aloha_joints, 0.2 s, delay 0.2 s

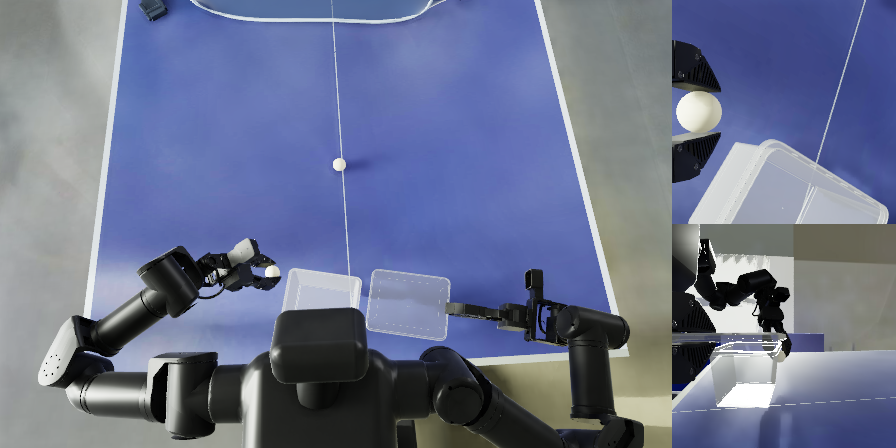R joints 61 -49 -54 -109 -80 81 77, 166 -316 172, 19 98 -6, -1 -6 -100, 9. L joints -9 69 -15 -147 49 68 -28, 299 139 80, 16 -50 -85, -94 -35 2, 39. Camera 36 -43 1277, 31 0 -95, -4 -100 -1
[-0.162, 1.208, -0.264, -2.562, 0.849, 1.191, -0.480, 0.36, 1.057, -0.855, -0.942, -1.907, -1.397, 1.414, 1.343, 0.08]

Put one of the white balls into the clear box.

[-0.668, 1.125, -0.436, -2.686, 0.831, 1.385, -0.841, 0.32, 1.057, -0.855, -0.942, -1.907, -1.397, 1.414, 1.343, 0.00]
